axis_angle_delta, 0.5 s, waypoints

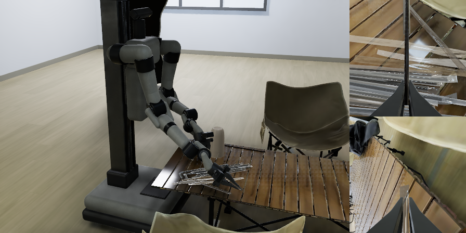R 617 -310 65, 87 -3 -48, -45 -43 -79, 7. L 434 -120 72, 52 -51 -69, -70 -71 0, 4. Base. Camera 865 -1674 875, -34 88 -34, 93 36 0

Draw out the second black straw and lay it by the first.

right position: 0.1 -0.2 0.1; rotation: -0.48 0.06 -0.88 0.4; gripper: 0.2
left position: -3.0 2.7 0.5; rotation: -0.80 -0.60 0.08 1.3; gripper: 0.2
base: 0.0 0.0 0.0
